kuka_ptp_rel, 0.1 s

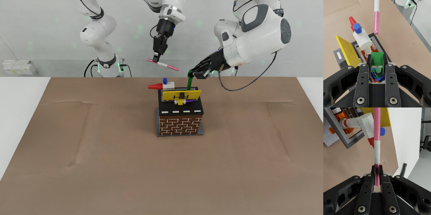R joints 58 -15 3 -122 -49 104 12, 388 -61 336, 68 -30 -67, 61 -29 74, 11. L joints -28 -1 8 -103 -44 94 108, 470 92 334, -28 -63 -72, -90 43 -3, 23. Camera 1058 -40 876, -60 1 -80, 0 100 1

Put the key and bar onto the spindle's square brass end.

R: PTP_REL {A1 0.04, A2 1.03, A3 0.00, A4 1.13, A5 -0.03, A6 0.05, A7 -0.05}
R: GRIP(0.0)
L: GRIP(0.0)
